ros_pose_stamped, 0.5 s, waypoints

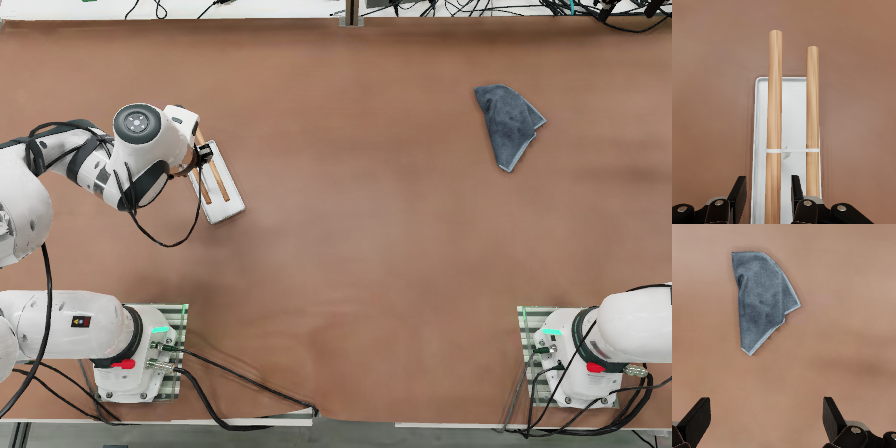R 568 -511 419, -11 0 -99, 11 -99 -1, 89. L 380 391 158, 27 14 -95, 46 -89 0, 39. Camera -54 27 1029, 32 2 -95, 1 -100 -1
right_pose: {position: {x: 0.5681, y: -0.5107, z: 0.4190}, orientation: {x: -0.997, y: -0.053, z: 0.056, w: 0.001}}
right_gripper: {position: 0.0886}
left_pose: {position: {x: 0.3799, y: 0.3915, z: 0.1585}, orientation: {x: -0.960, y: -0.233, z: -0.148, w: 0.037}}
left_gripper: {position: 0.0393}

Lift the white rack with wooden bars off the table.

left_pose: {position: {x: 0.3880, y: 0.3929, z: 0.1254}, orientation: {x: -0.961, y: -0.235, z: -0.140, w: 0.035}}
left_gripper: {position: 0.0397}
